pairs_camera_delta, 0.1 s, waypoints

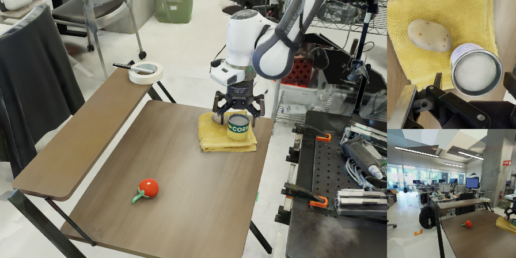R 134 -12 1281, 1 82 57, 99 9 -14, 89. Camera 812, 0 -81 -59

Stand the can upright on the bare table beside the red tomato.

position x=+4 y=+1 z=+19 rotation rx=+1.0 ry=-1.3 rz=+0.1 grip=-1
